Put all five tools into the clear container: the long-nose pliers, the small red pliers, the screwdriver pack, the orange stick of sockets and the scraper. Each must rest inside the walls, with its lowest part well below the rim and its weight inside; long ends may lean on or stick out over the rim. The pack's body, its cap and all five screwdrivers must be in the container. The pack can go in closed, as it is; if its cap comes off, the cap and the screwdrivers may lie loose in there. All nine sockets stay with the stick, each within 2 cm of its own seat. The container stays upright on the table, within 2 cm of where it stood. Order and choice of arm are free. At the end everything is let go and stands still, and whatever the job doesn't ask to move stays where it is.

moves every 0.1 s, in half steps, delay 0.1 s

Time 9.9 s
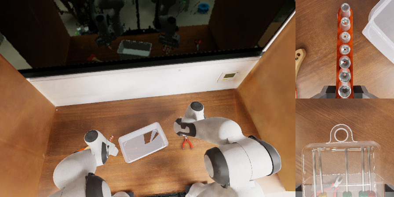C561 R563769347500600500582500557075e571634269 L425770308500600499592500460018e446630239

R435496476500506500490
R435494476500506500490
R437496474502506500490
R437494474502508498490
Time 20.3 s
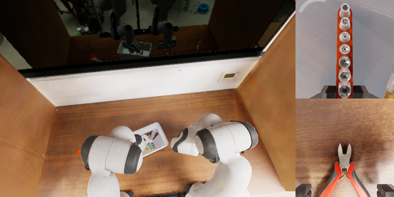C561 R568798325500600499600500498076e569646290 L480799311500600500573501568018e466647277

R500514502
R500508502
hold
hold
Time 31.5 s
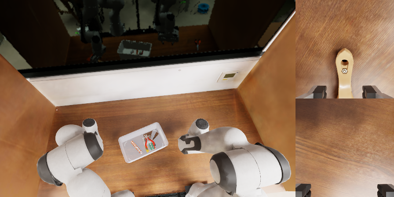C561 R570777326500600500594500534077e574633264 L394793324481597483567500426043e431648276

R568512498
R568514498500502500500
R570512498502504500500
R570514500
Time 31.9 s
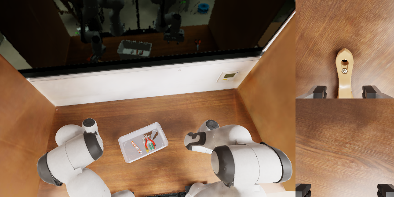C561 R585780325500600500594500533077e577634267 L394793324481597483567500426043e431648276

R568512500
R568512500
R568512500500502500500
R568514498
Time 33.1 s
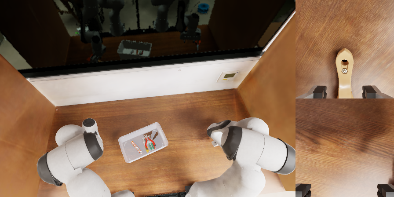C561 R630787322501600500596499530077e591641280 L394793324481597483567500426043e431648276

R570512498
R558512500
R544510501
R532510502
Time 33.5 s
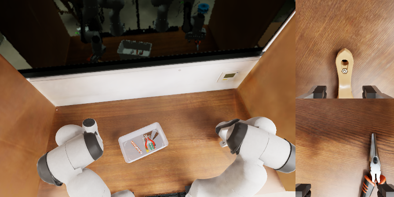C561 R644789322501600500596499529077e597644283 L394793324481597483567500426043e431648276

R528508502
R528508502
R526508500
R526508500
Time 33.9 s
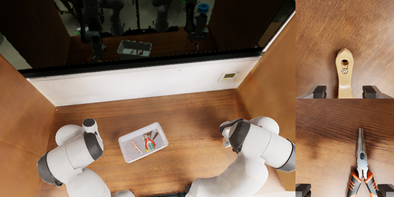C561 R650790321501600500596499530077e600646284 L394793324481597483567500426043e431648276

R522508501
R518506503
R514506503
R514508501
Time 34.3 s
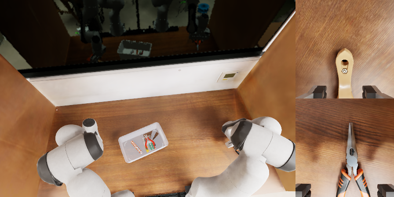C561 R653791321501600500596499530077e603647285 L394793324481597483567500426043e431648276

R514508501
R514508501
R510506503
R506506502
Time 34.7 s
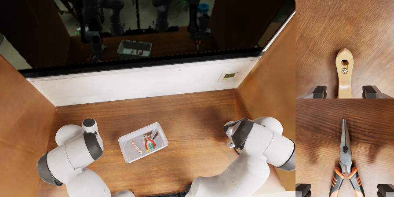C561 R656792321501600500596499530077e604648286 L394793324481597483567500426043e431648276

R502506502
R502504502
hold
hold
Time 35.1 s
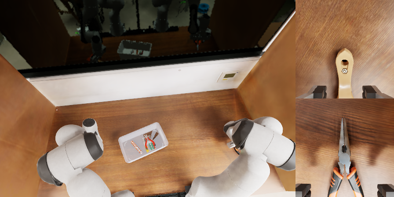C561 R657793321501600500596500530077e605649286 L394793324481597483567500426043e431648276

hold
hold
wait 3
R500506500500498500500 L502506500
R500512500500494502500 L504512502
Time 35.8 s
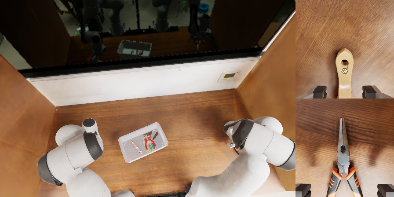C561 R657793321501600500596500529077e605649286 L394793324481597483567500426043e431648276

R500512500 L504514504500498500500
R502512498 L502514504
R502512500 L498514502
R500514500 L498514502
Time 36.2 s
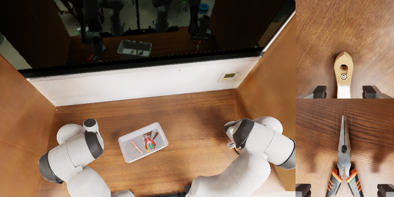C561 R657795321500600500595501532077e607650287 L395795324481597483568500426043e431649277

R502514500 L498516502
R500512500 L500516504
R502510500 L500514502
R502512500 L500516502
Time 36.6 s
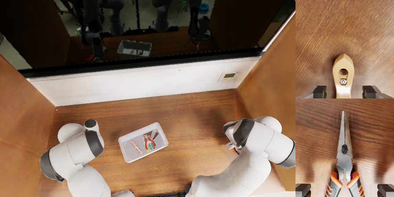C561 R657798321500600500595501532077e608652289 L395798324481597483568500427043e430651280

R502514500 L498516502
R500510500 L498512502
L498504502
hold
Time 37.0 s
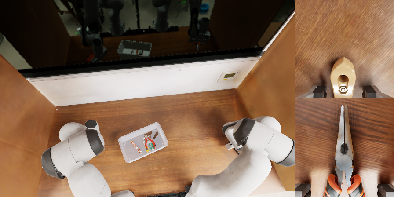C561 R657801321500600500595500532077e610654290 L395800324481597483568500427043e429653281

hold
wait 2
R500498500502500500460 L500502500500500500460
R500498500500498500460 L500500500500500500460
R500500498500500498460 L500500500500500500474
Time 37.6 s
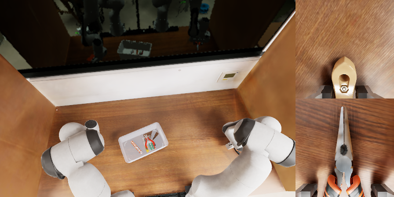C561 R657800321500600500595500532054e610654290 L395800324481597483568500427023e429653281

R500500500500500498460 L500500500500500500481
R500500500500500500460 L500500500500500500481
R500500502500500500460 L500500500500500500481
R500478502 L500484500
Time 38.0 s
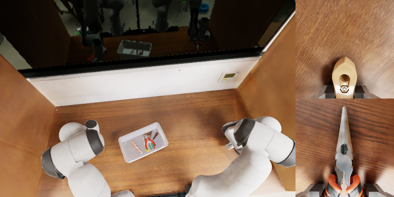C561 R657800321500600500595500532046e609653289 L395800324481597483568500426020e430652281

R498456500 L500466500
R470428500 L510440501500492500490
R446416499500504502490 L520428497500486498490
R418418499500508500490 L532426496500480498490
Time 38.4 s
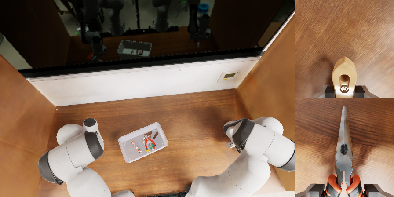C561 R654790322500600501595500532046e603647283 L396792325481597482571501429020e432648275

R412422499498508500490 L536426496502476500490
R410430496498510500490 L538430496502472500490
R414432499498510500490 L540434496502472500490
R448456497500506500490 L530456498502480500490
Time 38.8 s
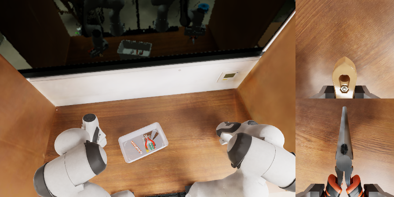C561 R638776322500600500597500526046e591636270 L402778324483597481581502442020e437639265

R478482497 L518476499502488500490
R500498496 L510490499500492498490
R494498500 L510490499500492498490
R492492502500502498490 L510484501502492500490
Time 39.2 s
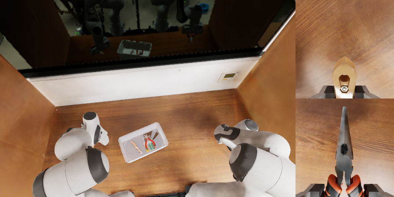C561 R631770322500600500597500523046e589632260 L406772324486597480588503452020e441636259

R490492501 L510486499502494500490
R490492499 L510488499500494500490
R494496500 L506492498
L504496500
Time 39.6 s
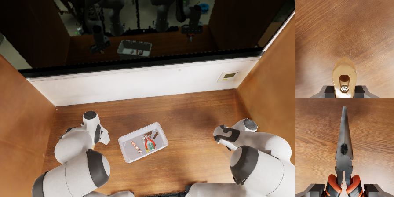C561 R629769322500600500597500523046e589632258 L408769324486597480590504456020e442635257

hold
hold
R478502503
R456502505
R434502506500502500490
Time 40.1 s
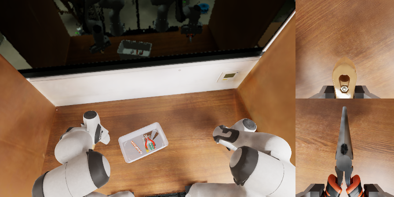C561 R626769322500600500597500523046e588632257 L408769324486597480590504456020e442635257

R430502506
R430502506500504500490
R429502508502506500490
R431500508502506500490
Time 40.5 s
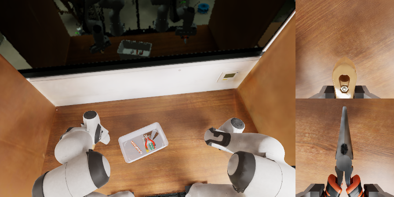C561 R612770323500600500598500520046e586631255 L408769324486597480590504456020e442635257

R432500506500506500490
R430498506500508500490
R430498506500508500490
R430498504500508500490
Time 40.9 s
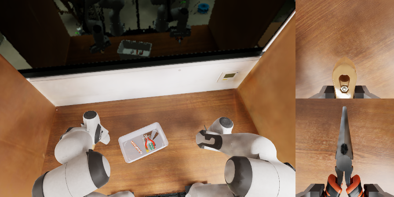C561 R597770325500600500599500515046e583631254 L408769324486597480590504456020e442635257

R430498506500508500490
R429496508500508500490
R429494508500510500490
R432496506500510500490
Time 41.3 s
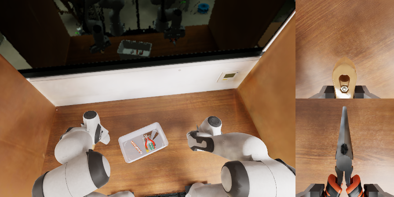C561 R583770326500600500600500509046e580630254 L408769324486597480590504456020e442635257

R430496506500510500490
R430496506500510500490
R429496508500510500490
R431496508500510500490
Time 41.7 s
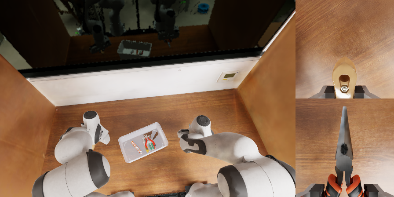C561 R568769327501600500600499502046e577630254 L408769324486597480590504456020e442635257

R429498508500510500490
R429498508500510502490
R429498508498510502490
R430498506498510500490
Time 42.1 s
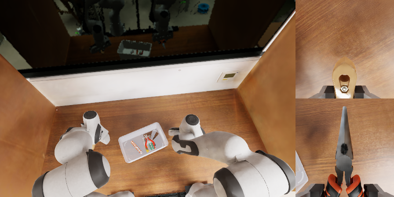C561 R553768329500600500600500495046e574631255 L408769324486597480590504456020e442635257

R430498506500510500490
R430500504500510500490
R432502504500510500490
R428500502500510500490
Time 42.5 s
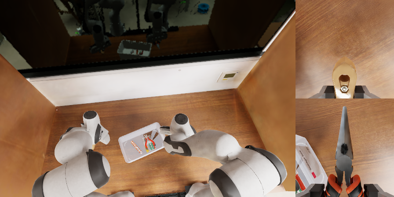C561 R541767329500600500599500488046e571631257 L408769324486597480590504456020e442635257

R428500500500510500490
R430502498498510500490
R432504498498510500490
R430504496500508498490
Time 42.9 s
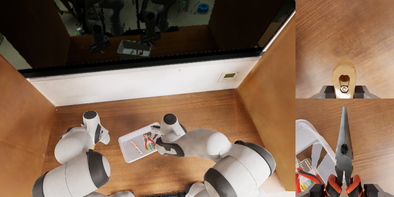C561 R524767329500600500598500480046e566633261 L408769324486597480590504456020e442635257

R430504492500508498490
R431506490500508500490
R433508490500508500490
R433510488500506500490
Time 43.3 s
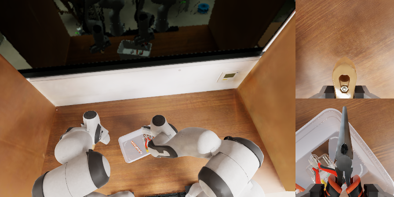C561 R509768327500600500596500474046e562635265 L408769324486597480590504456020e442635257

R431510484500506500490
R433512482500506500490
R435514482500506498490
R435520480
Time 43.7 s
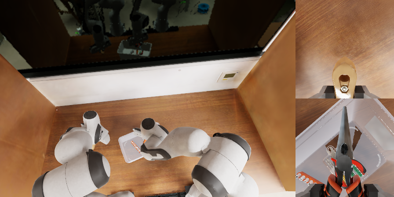C561 R495770323500600500595500469046e556637268 L408769324486597480590504456020e442635257

R435524480
R439532480
R441536480
R455536485
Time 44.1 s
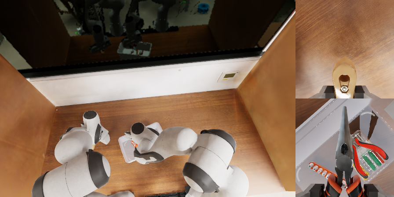C561 R484774319501600500595499469046e550641272 L408769324486597480590504456020e442635257

R467534490
R480530495
R486528497
R490526497
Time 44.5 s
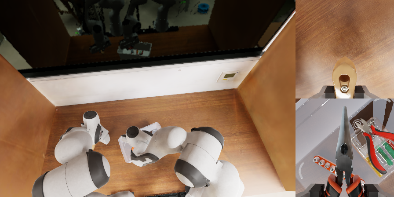C561 R476782316501600500595499468046e543646276 L408769324486597480590504456020e442635257

R490526497
R492528498
R494526500
R496518502
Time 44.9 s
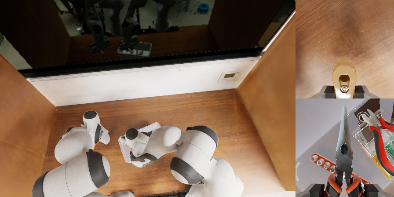C561 R475787315501600500595499468046e540649278 L408769324486597480590504456020e442635257

R496514502
R498514500
R498518500
R498516500
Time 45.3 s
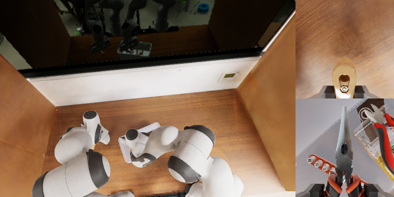C561 R475789316501600500595499468046e538651279 L408769324486597480590504456020e442635257

R498512500
R498510500
R498506502
R498504500
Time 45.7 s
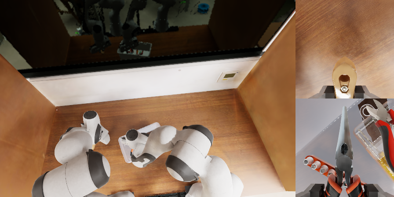C561 R475792316501600500595499468046e537652280 L408769324486597480590504456020e442635257

hold
hold
hold
R500502500500502502522
R500502500500502502522
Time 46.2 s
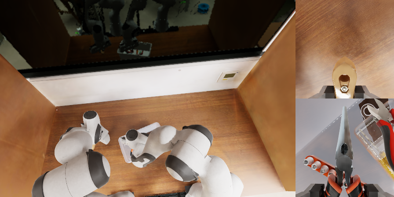C561 R475792316501600500595500468046e537652280 L408769324486597480590504456020e442635257

R500502500500500500522
R500500500500500500506
hold
hold
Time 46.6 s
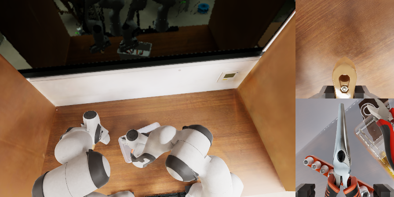C561 R475792316500600500595500468067e537652280 L408769324486597480590504456020e442635257

hold
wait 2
R500478500
R500456500
R514436499
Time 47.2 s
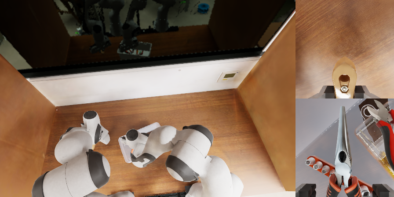C561 R474790316500600501595500468066e538651279 L408769324486597480590504456020e442635256

R528432500
R544442503 L522494505502490500490
R552448503 L542488509502480500490
R558458502 L560484510502470502490
